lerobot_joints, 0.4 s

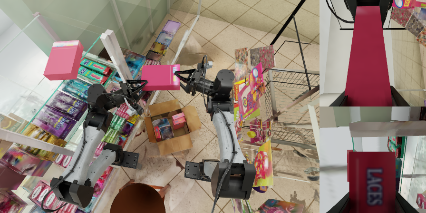R joints 6 73 55 16 -67 90, 320 -42 926, 30 95 -1, -2 -1 -100, 38. L joints -4 47 42 4 51 90, 262 84 924, 58 -81 -1, -1 0 -100, 36. Camera -72 -74 1496, 40 13 -91, 16 -98 -7
{"right_j1.pos": 5.8, "right_j2.pos": 73.2, "right_j3.pos": 55.5, "right_j4.pos": 16.4, "right_j5.pos": -66.6, "right_j6.pos": 89.7, "right_grip.pos": 39, "left_j1.pos": -3.5, "left_j2.pos": 47.4, "left_j3.pos": 42.2, "left_j4.pos": 4.1, "left_j5.pos": 50.7, "left_j6.pos": 90.4, "left_grip.pos": 37}

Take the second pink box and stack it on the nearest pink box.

{"right_j1.pos": 3.5, "right_j2.pos": 72.2, "right_j3.pos": 54.8, "right_j4.pos": 15.9, "right_j5.pos": -69.3, "right_j6.pos": 89.5, "right_grip.pos": 51, "left_j1.pos": 6.0, "left_j2.pos": 47.8, "left_j3.pos": 44.6, "left_j4.pos": 1.4, "left_j5.pos": 57.9, "left_j6.pos": 90.7, "left_grip.pos": 30}
